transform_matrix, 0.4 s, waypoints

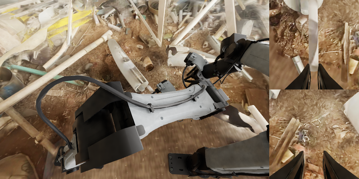R 359 -231 98, 26 43 -87, 85 -52 0, 33. L 226 -110 77, 39 26 -88, 58 -82 1, 15. Camera 54 2 544, 45 4 -89, 5 -100 -1
right matrix: 0.452 0.854 0.257 0.359 0.740 -0.520 0.426 -0.231 0.497 -0.003 -0.868 0.098; gripper: 0.033
left matrix: 0.719 0.577 0.388 0.226 0.517 -0.816 0.258 -0.110 0.466 0.015 -0.885 0.077; gripper: 0.015

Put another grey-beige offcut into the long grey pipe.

right matrix: 0.453 0.854 0.256 0.359 0.740 -0.520 0.426 -0.231 0.497 -0.004 -0.868 0.098
left matrix: 0.697 0.599 0.394 0.227 0.521 -0.801 0.295 -0.107 0.492 -0.001 -0.871 0.066; gripper: 0.000
